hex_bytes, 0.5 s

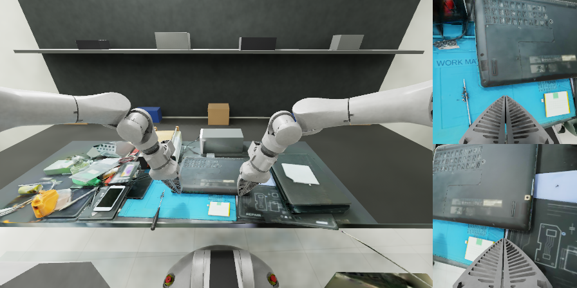R 98 520 510, -28 94 18, 96 27 6, 0. L -150 522 521, 24 95 18, 97 -21 -15, 0. Base. Camera 580, 0 50 87, 100 0 0

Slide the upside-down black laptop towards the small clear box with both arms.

8118578D4800800800FFF8067BD8C67FA7FC806FFF800800800
